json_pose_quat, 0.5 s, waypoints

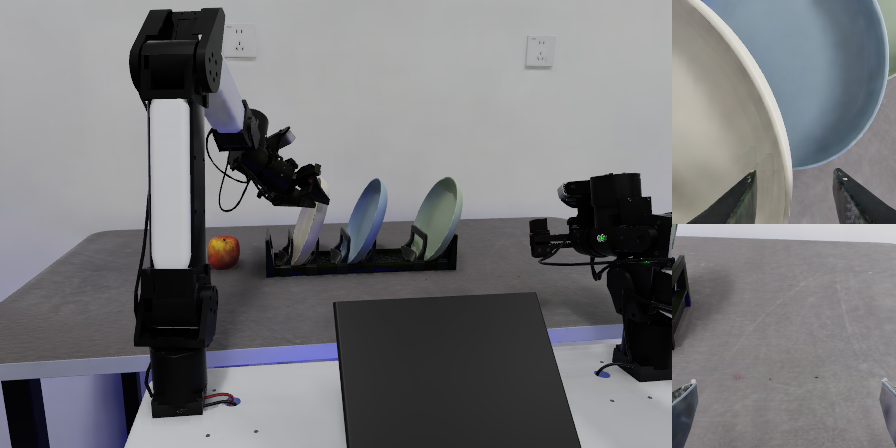R 238 -310 121, 96 -11 -24, -10 -99 6, 85. L 411 92 158, 35 -76 -55, -73 -59 34, 35. Camera -563 201 346, 96 -14 -23, -15 -99 0
{"right": {"position": [0.238, -0.310, 0.121], "rotation": [0.054, 0.788, -0.024, 0.613], "gripper": 0.085}, "left": {"position": [0.411, 0.092, 0.158], "rotation": [0.333, 0.826, -0.305, 0.338], "gripper": 0.035}}

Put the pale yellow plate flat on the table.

{"left": {"position": [0.418, 0.087, 0.152], "rotation": [0.330, 0.829, -0.297, 0.339], "gripper": 0.000}}
